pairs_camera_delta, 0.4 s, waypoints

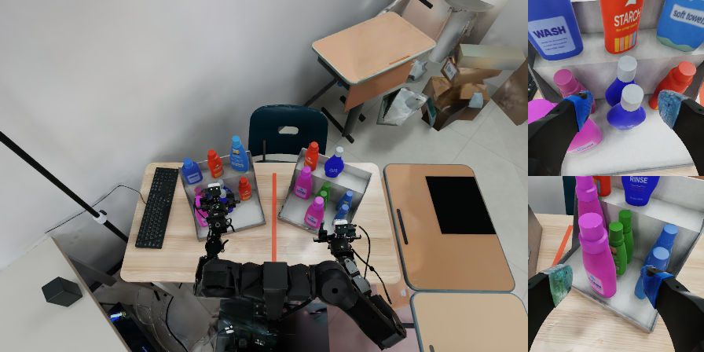R 253 166 1141, -5 -63 78, 100 -6 1, 60. L -183 66 1223, -14 -50 86, 99 -15 7, 60. Camera 1345, -2 -51 -86

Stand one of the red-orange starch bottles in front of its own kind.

R: position x=+0 y=+0 z=+0 rotation rx=-0.1 ry=+0.0 rz=+0.0 grip=+1 | L: position x=-20 y=-129 z=-56 rotation rx=-0.5 ry=+0.5 rz=+0.7 grip=+1
